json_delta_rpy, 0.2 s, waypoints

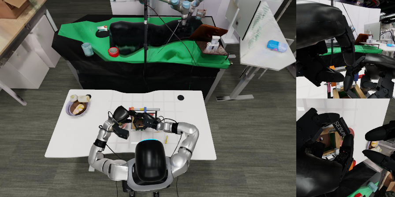R 284 61 226, -32 82 -47, 89 43 16, 34, tips -9 66 128, -1 109 126, -44 50 62. L 302 79 281, 15 -49 -86, -41 76 -51, 24, tips -14 -72 125, -14 -105 125, -52 -47 58. Camera -146 11 1138, 57 -3 -82, -7 -100 -1

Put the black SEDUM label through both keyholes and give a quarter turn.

{"right": {"position": {"x": 0.3, "y": 0.0, "z": -0.1}, "rotation": {"roll": -0.3, "pitch": -0.2, "yaw": 0.8}, "grip": 0.01, "index": {"index_x": 0.0, "index_y": 0.2, "index_z": 0.0}}, "left": {"position": {"x": -13.0, "y": 1.6, "z": -18.1}, "rotation": {"roll": 2.4, "pitch": 0.8, "yaw": -2.9}, "grip": 0.20, "thumb": {"thumb_x": -0.2, "thumb_y": 1.3, "thumb_z": 0.3}, "index": {"index_x": 0.0, "index_y": 0.1, "index_z": 0.0}}}
